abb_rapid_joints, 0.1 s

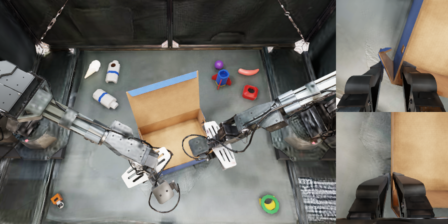R joints 13 -2 42 8 28 -13, -93 -124 70, -15 35 -92, 94 33 -3, 3. L joints -20 22 6 0 61 33, -144 64 62, -1 0 -100, 59 -81 0, 23. Camera -295 -15 828, 43 2 -90, 1 -100 -2
T_ROB_R: MoveAbsJ [13.0,-2.4,41.6,8.1,27.5,-12.9], vmax, fine, tool0;
T_ROB_R: g_MoveTo 2.6;
T_ROB_L: MoveAbsJ [-19.9,22.2,5.8,0.4,61.2,32.6], vmax, fine, tool0;
T_ROB_L: g_MoveTo 23.2;

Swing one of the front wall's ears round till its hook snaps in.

T_ROB_R: MoveAbsJ [13.1,-2.4,41.9,8.4,27.7,-13.0], vmax, fine, tool0;
T_ROB_R: g_MoveTo 0.0;
T_ROB_L: MoveAbsJ [-19.3,22.4,6.6,0.7,60.8,40.0], vmax, fine, tool0;
T_ROB_L: g_MoveTo 12.9;
